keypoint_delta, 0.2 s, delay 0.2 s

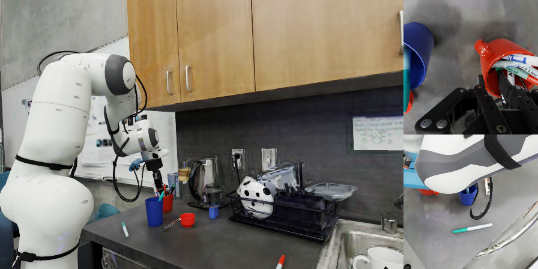R -202 267 1064, 19 98 12, -16 -9 98, 28. Camera 372, 0 1 100, 100 5 0

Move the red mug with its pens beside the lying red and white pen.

R512541500499499506498500496
